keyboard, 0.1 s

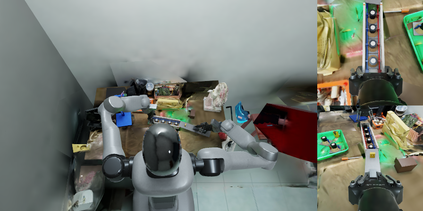R 262 1441 602, -66 70 28, 37 -2 93, 22. L -67 1477 693, 25 97 -5, -20 0 -98, 65. Camera 1502, -2 87 49, 100 2 0

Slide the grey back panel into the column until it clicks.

R> w2 q1 x22 L> x41
